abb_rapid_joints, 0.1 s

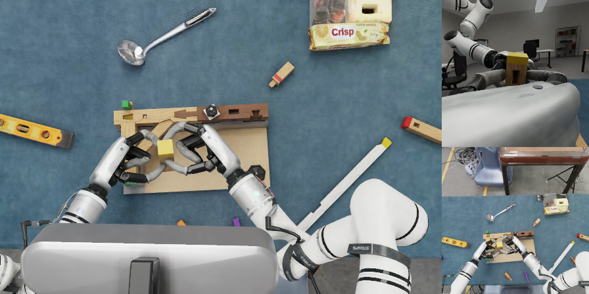R joints 66 -96 -2 -104 -51 78 44, 352 60 253, -12 98 16, 99 13 -9, 29, tips 4 98 118, -9 124 147, -17 78 93, -35 75 87, -51 83 81. L joints -47 -77 2 -124 49 75 -20, 345 74 225, 12 -99 -9, 97 14 -18, 27, tips -2 89 120, 19 116 149, 18 81 75, 34 84 74, 51 87 68. Camera 226 -42 1136, 15 0 -99, 0 -100 0
T_ROB_R: MoveAbsJ [65.7,-95.7,-2.0,-103.7,-51.1,78.3,44.4], vmax, fine, tool0;
T_ROB_R: g_MoveTo 28.5;
T_ROB_R: Set_thumb [3.9,97.8,118.0];
T_ROB_R: Set_index [-9.4,123.7,146.9];
T_ROB_R: Set_middle [-17.3,78.4,92.9];
T_ROB_R: Set_ring [-34.6,74.8,87.4];
T_ROB_R: Set_little [-51.3,83.2,81.4];
T_ROB_L: MoveAbsJ [-46.7,-77.0,2.1,-124.4,48.8,75.1,-20.1], vmax, fine, tool0;
T_ROB_L: g_MoveTo 27.1;
T_ROB_L: Set_thumb [-1.6,89.4,119.9];
T_ROB_L: Set_index [19.2,115.5,149.3];
T_ROB_L: Set_middle [18.2,80.5,75.1];
T_ROB_L: Set_ring [33.8,83.6,73.5];
T_ROB_L: Set_little [50.9,86.5,68.4];

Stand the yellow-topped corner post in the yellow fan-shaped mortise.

T_ROB_R: MoveAbsJ [65.7,-95.7,-2.0,-103.7,-51.1,78.3,44.3], vmax, fine, tool0;
T_ROB_R: g_MoveTo 29.3;
T_ROB_R: Set_thumb [3.4,97.4,118.6];
T_ROB_R: Set_index [-9.4,123.0,146.7];
T_ROB_R: Set_middle [-17.4,78.4,93.1];
T_ROB_R: Set_ring [-34.5,74.8,87.3];
T_ROB_R: Set_little [-51.3,83.2,81.3];
T_ROB_L: g_MoveTo 0.0;
T_ROB_L: Set_thumb [-1.4,89.1,120.4];
T_ROB_L: Set_index [19.2,115.9,149.4];
T_ROB_L: Set_middle [18.3,80.4,75.2];
T_ROB_L: Set_ring [33.8,83.6,73.4];
T_ROB_L: Set_little [50.8,86.6,68.2];
